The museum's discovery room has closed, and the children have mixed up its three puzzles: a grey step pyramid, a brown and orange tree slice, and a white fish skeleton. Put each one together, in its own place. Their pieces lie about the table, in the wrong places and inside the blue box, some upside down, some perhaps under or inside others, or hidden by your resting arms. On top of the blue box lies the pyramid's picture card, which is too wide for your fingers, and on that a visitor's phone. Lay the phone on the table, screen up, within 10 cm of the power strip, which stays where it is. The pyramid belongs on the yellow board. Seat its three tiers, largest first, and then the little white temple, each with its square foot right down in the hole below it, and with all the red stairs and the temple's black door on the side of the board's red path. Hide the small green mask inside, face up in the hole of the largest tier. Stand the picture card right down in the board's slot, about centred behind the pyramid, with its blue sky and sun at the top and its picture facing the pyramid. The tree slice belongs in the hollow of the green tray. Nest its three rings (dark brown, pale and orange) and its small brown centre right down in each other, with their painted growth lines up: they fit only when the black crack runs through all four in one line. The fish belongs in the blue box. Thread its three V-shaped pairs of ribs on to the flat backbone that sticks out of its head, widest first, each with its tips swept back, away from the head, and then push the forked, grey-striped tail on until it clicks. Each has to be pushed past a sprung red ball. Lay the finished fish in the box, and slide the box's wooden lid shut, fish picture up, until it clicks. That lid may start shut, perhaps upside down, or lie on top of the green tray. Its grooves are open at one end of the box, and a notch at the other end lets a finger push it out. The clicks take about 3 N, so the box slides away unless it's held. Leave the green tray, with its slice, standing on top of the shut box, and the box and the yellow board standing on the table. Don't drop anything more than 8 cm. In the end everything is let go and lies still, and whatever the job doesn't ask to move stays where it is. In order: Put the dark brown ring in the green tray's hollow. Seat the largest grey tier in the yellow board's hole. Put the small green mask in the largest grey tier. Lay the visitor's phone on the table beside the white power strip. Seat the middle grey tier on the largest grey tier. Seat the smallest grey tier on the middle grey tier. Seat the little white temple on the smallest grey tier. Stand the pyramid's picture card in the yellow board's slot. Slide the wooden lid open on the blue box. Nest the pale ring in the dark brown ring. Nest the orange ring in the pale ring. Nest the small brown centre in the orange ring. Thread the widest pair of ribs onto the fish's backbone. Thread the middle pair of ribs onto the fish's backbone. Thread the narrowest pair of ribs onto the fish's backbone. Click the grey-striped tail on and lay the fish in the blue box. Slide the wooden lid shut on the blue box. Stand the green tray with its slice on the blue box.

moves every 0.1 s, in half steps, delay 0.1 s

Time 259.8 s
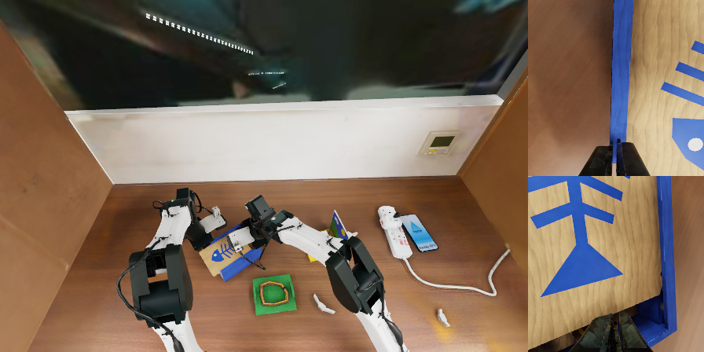C548 R474707364447580530459446573000 L444704357515598514559503419000

R498498498502500500500 L500524496
R500504494 L500524496
R502510492 L500524496
R504510492 L500524494
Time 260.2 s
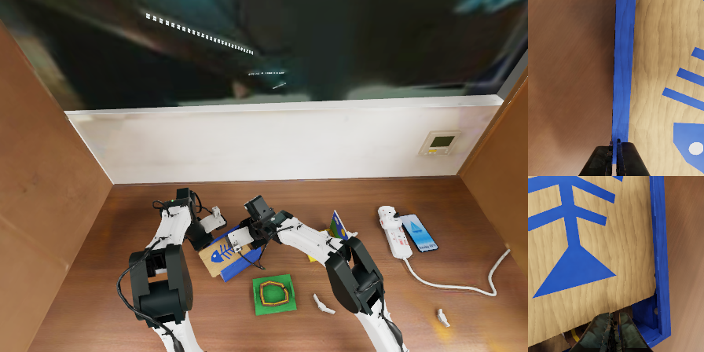C548 R473707365446579530459444573000 L444704357516598514559503419000

R506508492 L500524494
R506504496 L500524496
R504502496 L500524496
R504502496 L500524494
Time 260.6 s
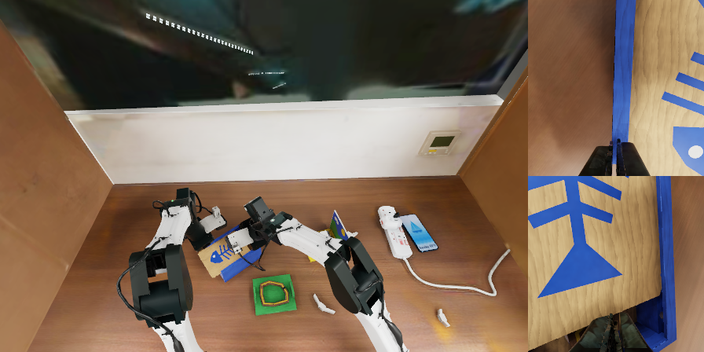C548 R473708364446579530459445573000 L444704357516598514559503419000

R504502496 L500524494
R504500498 L500524494
R504496500 L500524496
R504496502 L500524496
R502494502 L500524494
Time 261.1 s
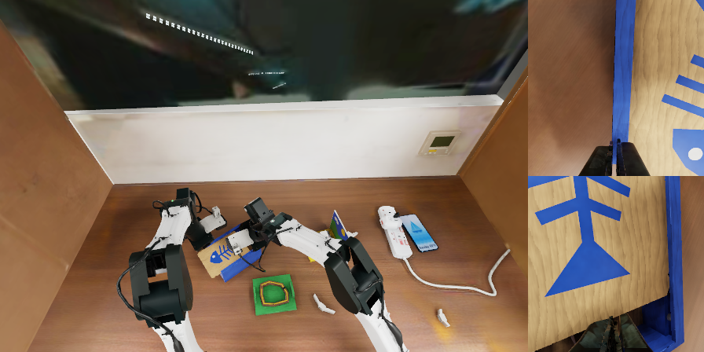C548 R473709363447579529459445573000 L444704357516598514559503419000

R502492502 L500524494
R502492502 L500524494
R502492502 L500524496
R502492502 L500524494
R502492502 L500524494
R502492502 L500524494
R502492502 L500524494
R502492502 L500524494
R500494502 L500524494
R500494502 L500524496
R500494502 L500524494
R500494502 L500524494
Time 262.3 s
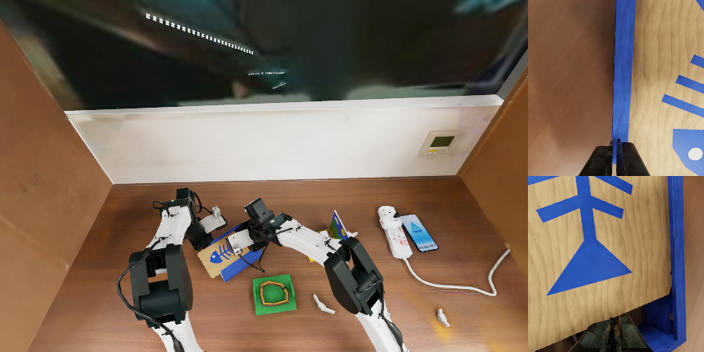C548 R473709363448580530459446573000 L444704357516598514559503419000

R500494500 L500524494
R500494500 L500524494
R500494500 L500524494
R498494500 L500524494
R498494502 L500524496
R498496500 L500524494
R498496500 L500524494
R498496500 L500524494
L500516500496500500500
L498506506498500500500
R490498492498498500500 L492482504
R483496487498496500500 L488456505
